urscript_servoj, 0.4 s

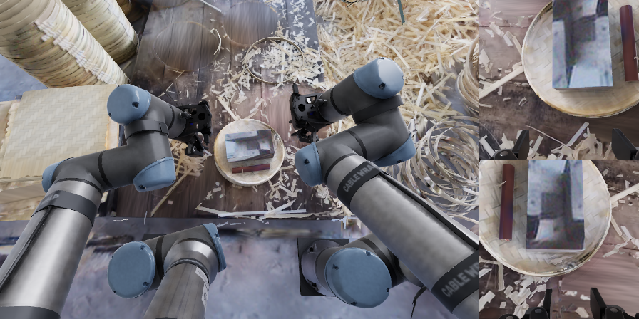R joints -66 -79 -136 -38 103 -74, 402 -150 148, 17 32 -93, 97 14 22, 40. L joints -74 -67 -142 -50 71 98, 372 130 147, 25 -26 -93, -97 -13 -22, 80. Camera 69 -12 769, 34 4 -94, 3 -100 -4
servoj([-1.1552, -1.3707, -2.3802, -0.6702, 1.7956, -1.2987]) # right
rq_move(139) # right
servoj([-1.2890, -1.1762, -2.4719, -0.8811, 1.2469, 1.7161]) # left
rq_move(21) # left

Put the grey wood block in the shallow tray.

servoj([-1.2556, -1.2787, -2.2597, -0.9028, 1.8224, -1.3974]) # right
rq_move(0) # right
servoj([-1.1663, -1.0521, -2.3543, -1.1647, 1.2270, 1.8442]) # left
rq_move(0) # left
